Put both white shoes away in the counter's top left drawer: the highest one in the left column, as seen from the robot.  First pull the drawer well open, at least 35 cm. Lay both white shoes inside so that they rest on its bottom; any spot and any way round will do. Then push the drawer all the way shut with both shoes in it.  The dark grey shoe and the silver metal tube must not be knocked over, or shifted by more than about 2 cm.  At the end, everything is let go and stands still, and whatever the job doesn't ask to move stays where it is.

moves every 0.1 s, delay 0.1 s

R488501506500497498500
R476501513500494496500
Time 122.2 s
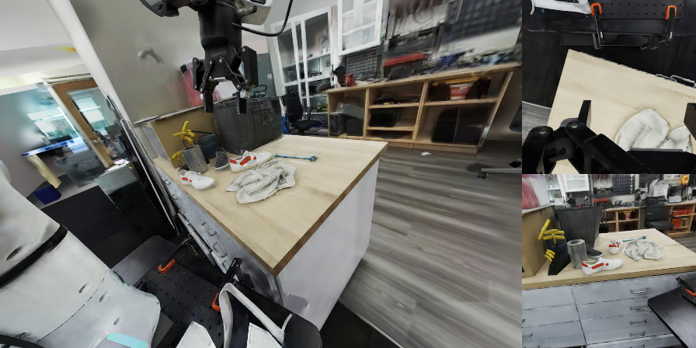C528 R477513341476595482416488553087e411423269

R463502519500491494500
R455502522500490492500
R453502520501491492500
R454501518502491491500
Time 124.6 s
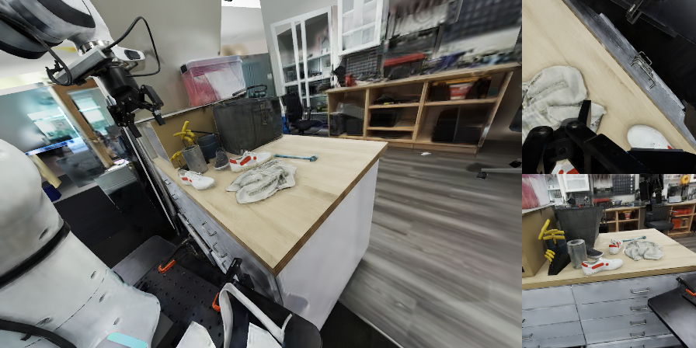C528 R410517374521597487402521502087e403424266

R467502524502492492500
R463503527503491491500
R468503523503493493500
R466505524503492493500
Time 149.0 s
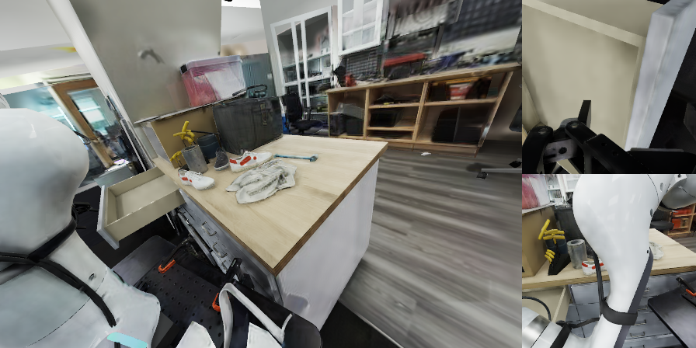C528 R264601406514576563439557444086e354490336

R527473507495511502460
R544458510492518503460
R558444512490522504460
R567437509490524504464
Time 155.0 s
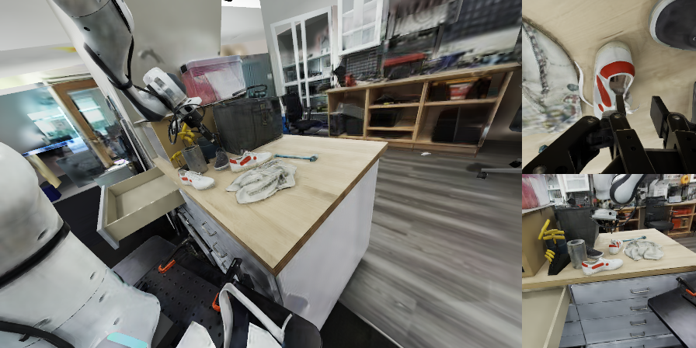C528 R433553448534591521466491594030e422438330

R516504503502506498500
R515504503502505498500
R515504502502505498500
R515504502502505498500
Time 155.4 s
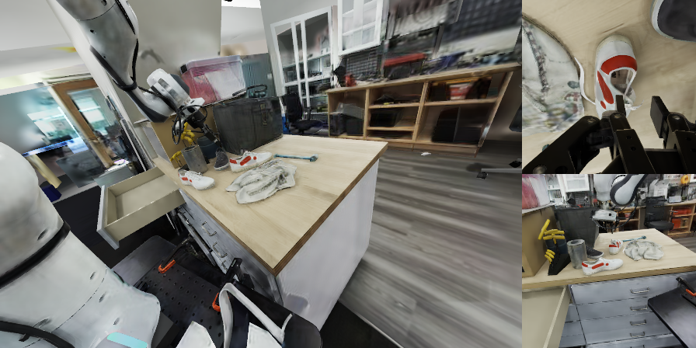C528 R436554449536591521469491594030e423439331

R513503501502505498500
R510502500502504498500
R508501500501503499500
R506500499501503499500
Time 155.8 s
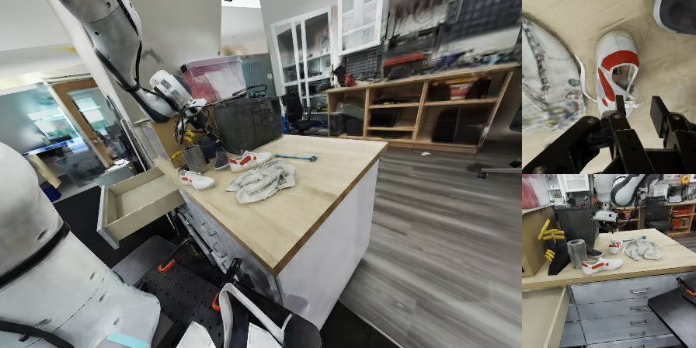C528 R438555449536591521470490595030e423440332

R506500499501503499500e495499500
R506500498501503499500
R504501498
hold
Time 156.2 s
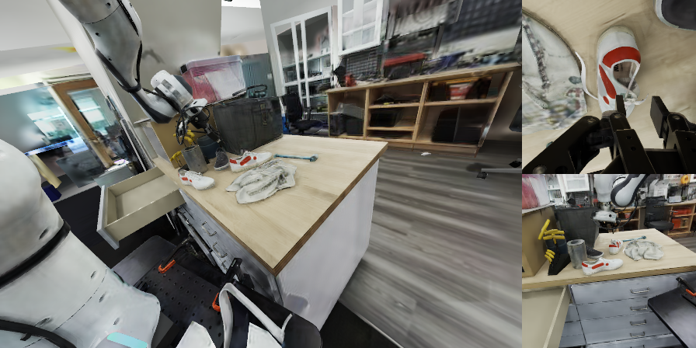C528 R439555449538590520472490595030e423440332

hold
hold
hold
R500500498
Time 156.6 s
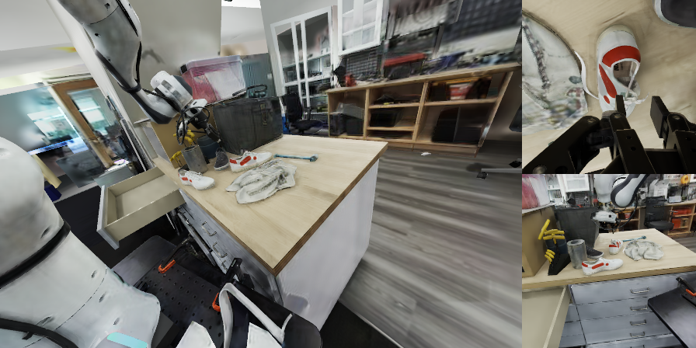C528 R439555450538590521473490596030e422440332

R500500498
R499500498
R499500498
R499500498
R499500498
R499500498
R499499498
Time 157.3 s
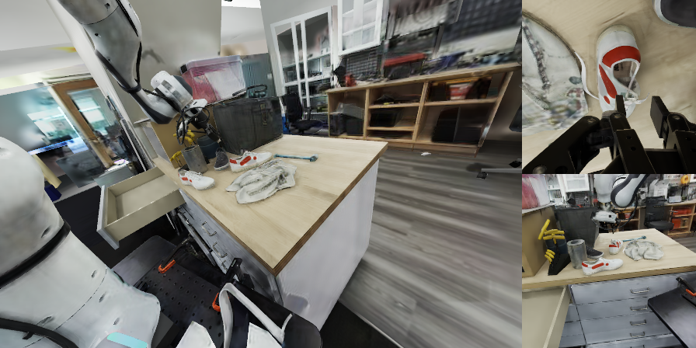C528 R439555449538590521473489596030e422440332

R500499498
R500499499
R500498499
R500498499
R500498499
R500498499
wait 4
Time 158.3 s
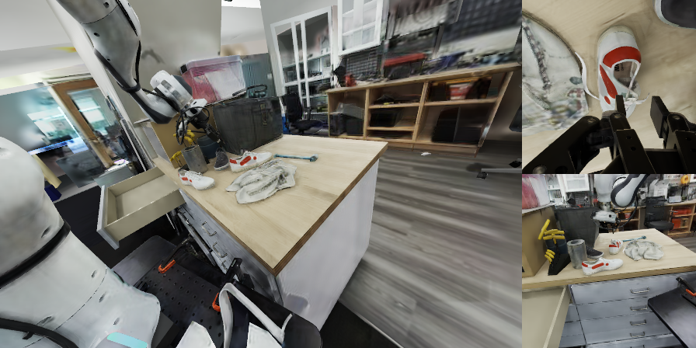C528 R439555449538590521473490596030e422440333

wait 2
R503514506
R506527513500502500500
R508539519
R510547525501503500500
R511547529501503499500
R512544530502503498500
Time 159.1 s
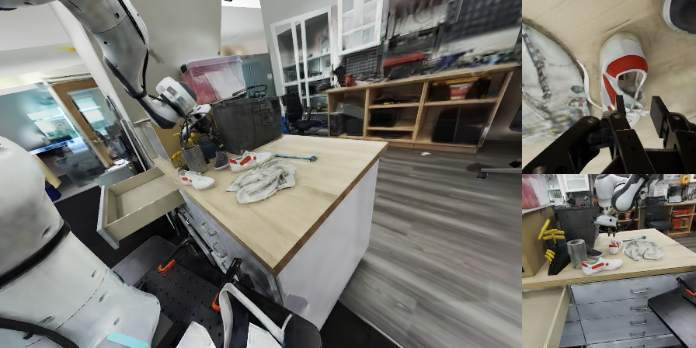C528 R441566450536591518475491596030e423445337

R513540529502502498500
R514537527503502497500
R515535524503501497500
R516535523503501497500
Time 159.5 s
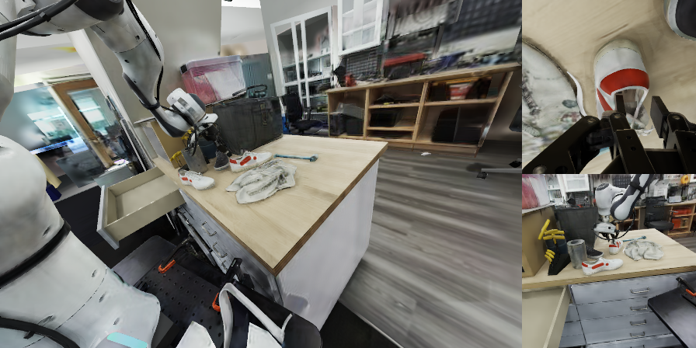C528 R444574453537591518475491597030e424451343

R515535522502501498500
R515535521502501498500
R513537519
R512536518
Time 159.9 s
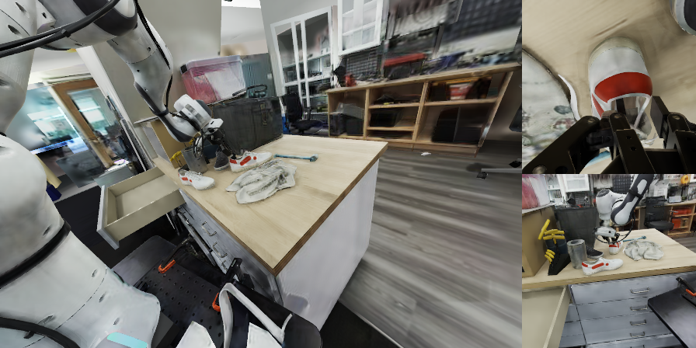C528 R448581457537591518476490597030e426456347

R510530514
R508523512
R506515511502500498500
R505511510502501498500
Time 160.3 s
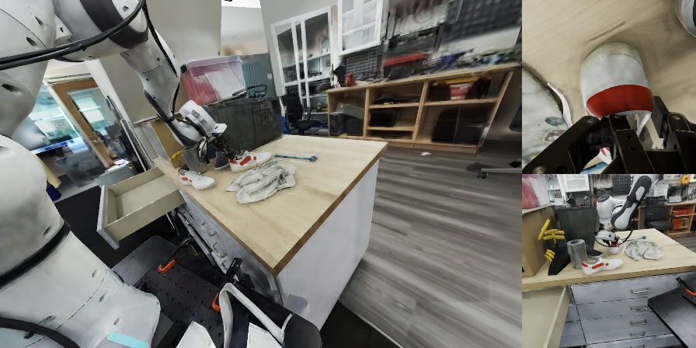C528 R449585457537591518476491597030e426459349

R504510509502500498469
R504510509502501498469
R504509508502501498472
R503507507501500499481
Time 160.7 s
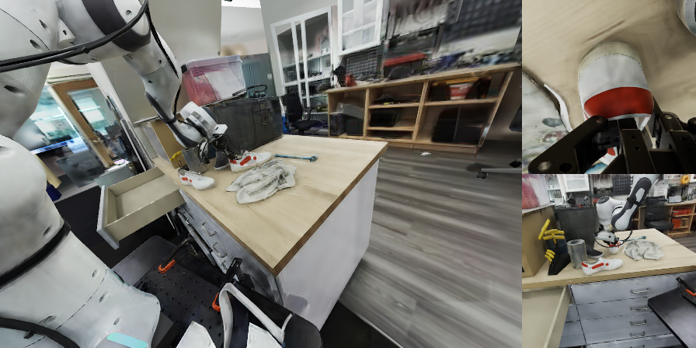C528 R449586459538591519475490596013e426460350

R503505504500501499487
R503506502500501500489
R503506501500501500490
R503506500500501500490
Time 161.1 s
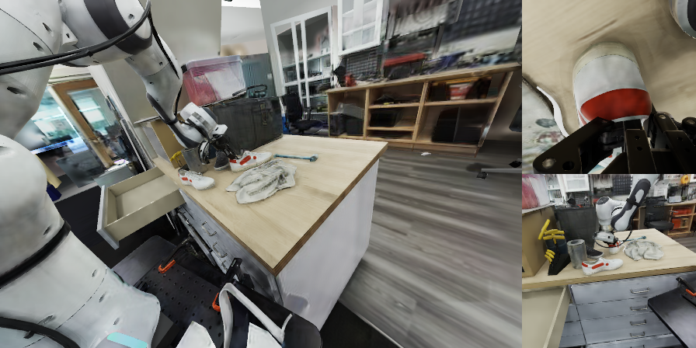C528 R449586460538590520475489596010e426461350

R503506500
R503506500
R503506500
R503506500
R503496500
R503486500
R502470499
R501454497499500500490
R497436491499498500491
R493423484497497500492
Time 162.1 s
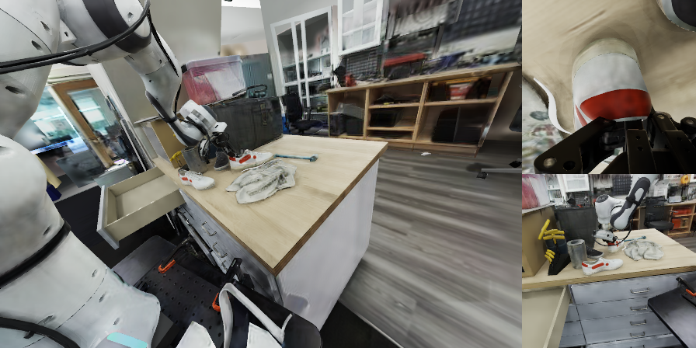C528 R449578463538590523475487596008e426457348

R490415478497496500492
R490433475496497500492
R489434471496496500493
R491456471495497501493
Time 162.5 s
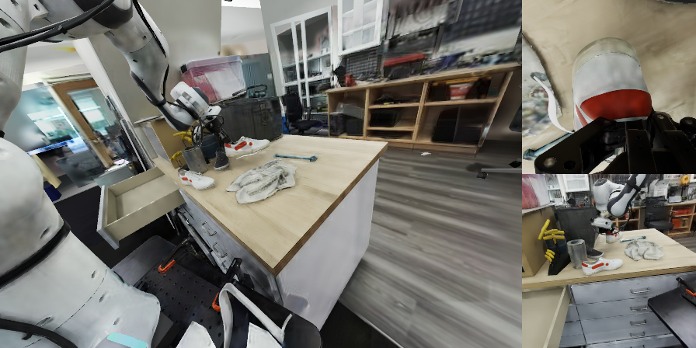C528 R448561463539589524473486595007e426451343

R494470474495498501493
R496481476495499501493
R497488479496499501493
R497489481496499501493
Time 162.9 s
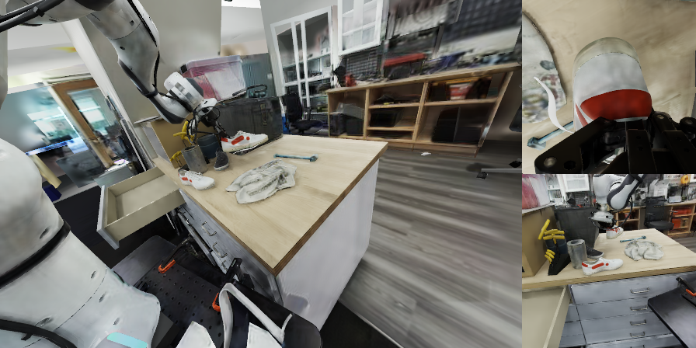C528 R447557461538589524472487595007e425447339

R496488482496499501493
R497486485497499500493
R498487490
R499490494
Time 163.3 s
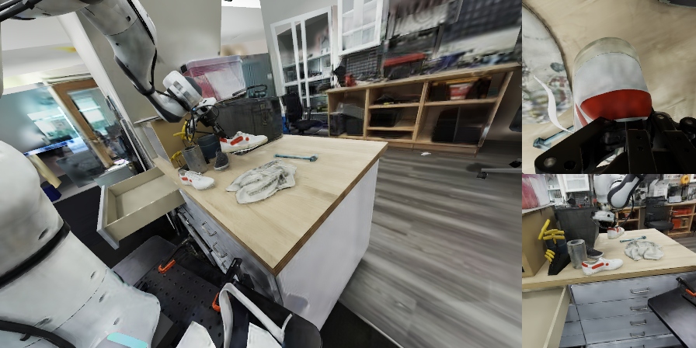C528 R446555457538590521471490595007e425445337

R500496497
hold
R501504502
R501504504
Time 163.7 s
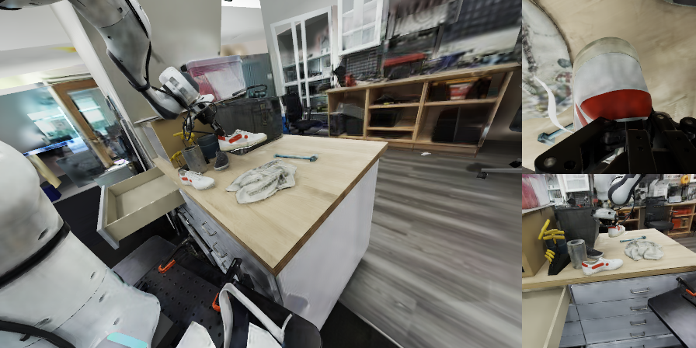C528 R446553455538590521471490595007e425443335

R500503505
R500502505
R500502505
R500502505
R500502505
R500502506
R500501506
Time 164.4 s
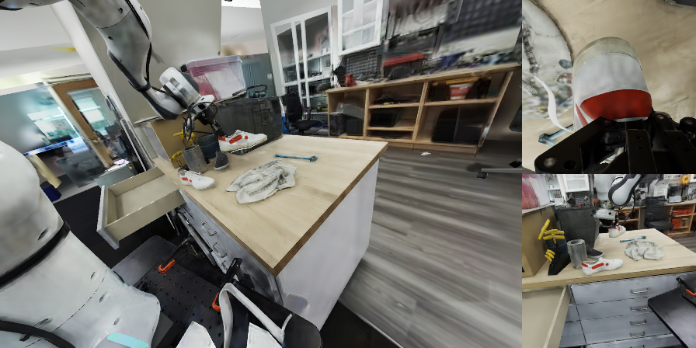C528 R446554455538590520471491595007e425443335

R500500505
R500500504
R500500503
hold
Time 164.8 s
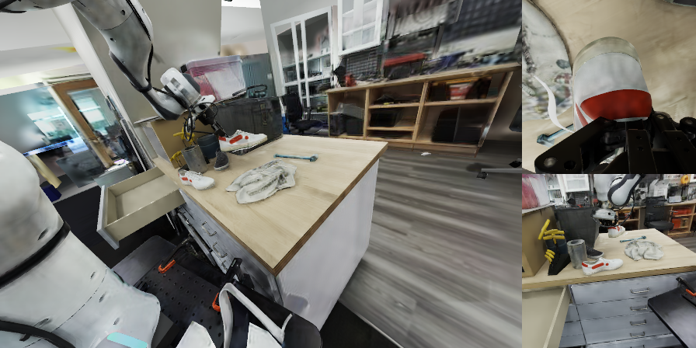C528 R446554456538590521471490595007e425444336

hold
hold
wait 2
R486488490500496501493
R472477481499492502493
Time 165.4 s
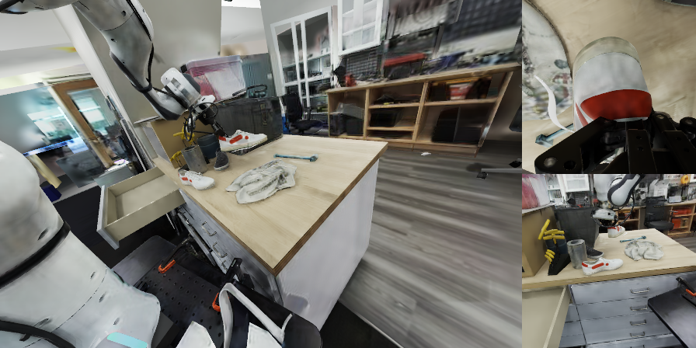C528 R446554457537590522470490595007e424443335

R458464469499487503493
R450454456498485504493
R453454451498485504493
R459459450497486503493
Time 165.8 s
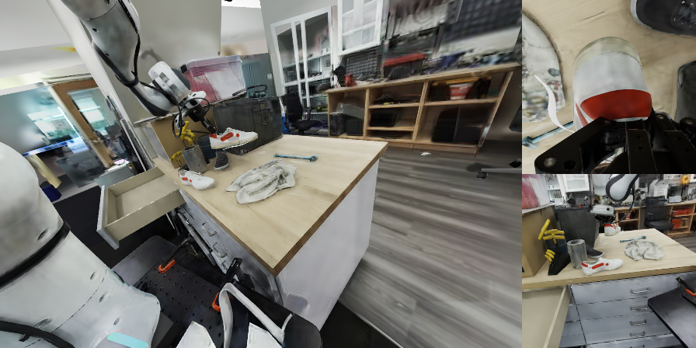C528 R431544454530592526458488590007e422438329

R464466453497486502493
R477478462498490501493
R476483465498490501493
R473485467499488501493
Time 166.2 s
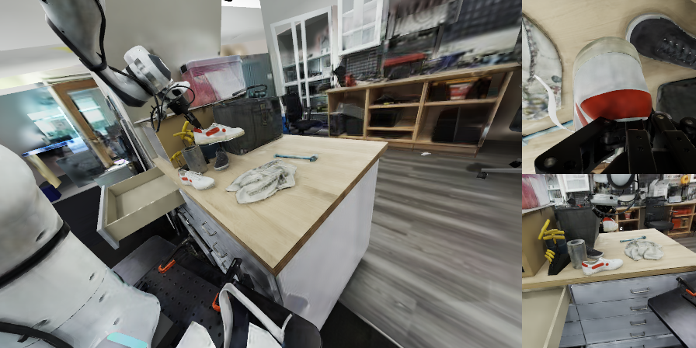C528 R421536446526593527448489585007e418431319

R466484468499486501493
R474485472499489501493
R472485472499488501493
R469486473499487500493
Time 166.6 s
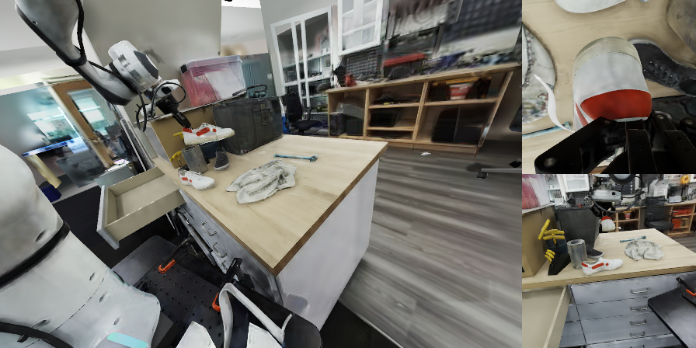C528 R410533441520593529438489578007e416428313

R463487472499484500493
R472490476500488500493
R470492476500487500493
R468493477500486500493
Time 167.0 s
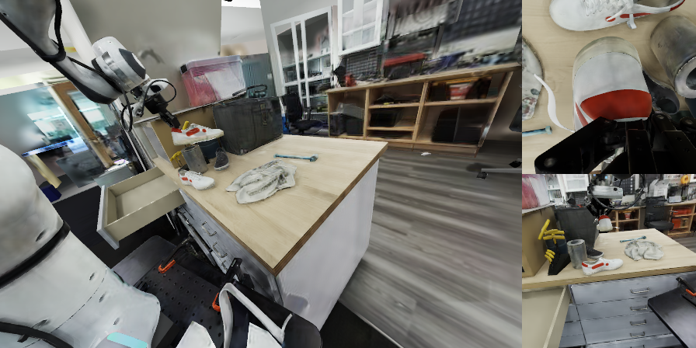C528 R399531437515594531428489568007e413427309

R464494478500484500493
R459495478500483500493
R457495478500482500493
R459495478500482500493
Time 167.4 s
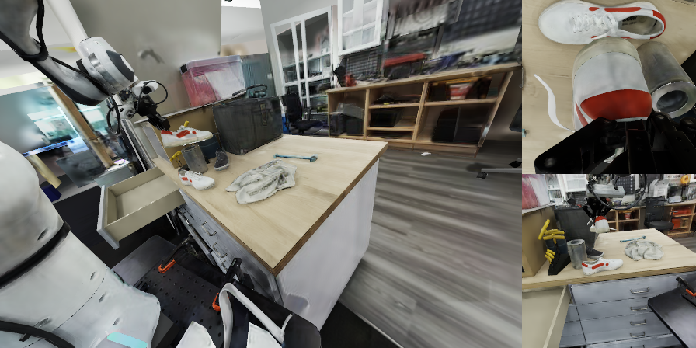C528 R386530434509594532417489555007e411426307

R459495479500482500493
R459495480500482499493
R461496481500483499493
R460497483501482500493
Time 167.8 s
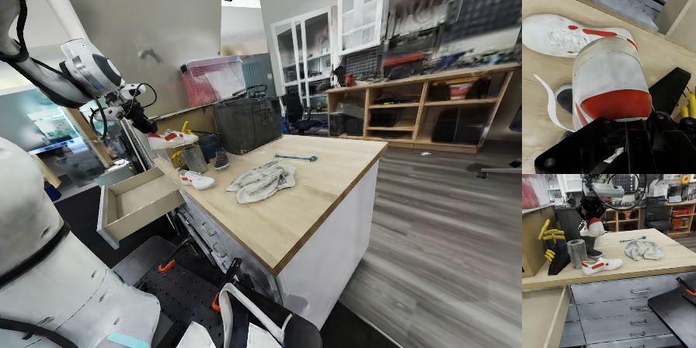C528 R372530430503595532408490538007e409426306

R459499485501482500493
R461501487501483500493
R459505490501482500493
R456509494501482500493
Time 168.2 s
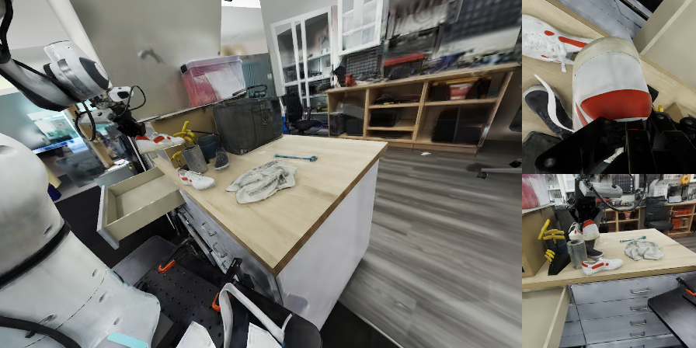C528 R360530427498594533403490521007e407426306

R456511498500482501493
R455514503501482501493
R455515509501482501493
R455517513502482500493
